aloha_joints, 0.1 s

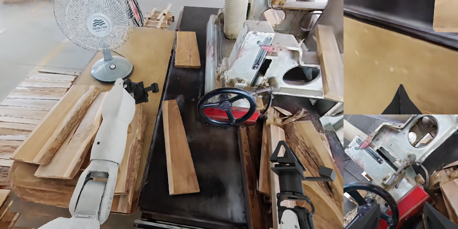R joints 25 3 -3 124 -45 -7 3, 493 -221 206, 99 4 9, 10 -70 -71, 52. L joints 20 13 9 -76 -60 8 64, 724 377 51, 58 -14 -80, -76 -43 -48, 0. Torso joints -164. Base. Head 16 52. Camera 142 73 715, 59 16 -79, 27 -96 0
[0.351, 0.234, 0.152, -1.330, -1.053, 0.147, 1.124, 0.00, 0.444, 0.052, -0.057, 2.163, -0.777, -0.120, 0.049, 0.58, -0.164, 0.000, 0.000, 0.000, 0.280, 0.910]

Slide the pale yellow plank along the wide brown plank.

[0.416, 0.247, 0.172, -1.250, -1.150, 0.121, 1.225, 0.00, 0.444, 0.052, -0.057, 2.163, -0.777, -0.120, 0.049, 0.58, -0.164, 0.000, 0.000, 0.000, 0.280, 0.910]
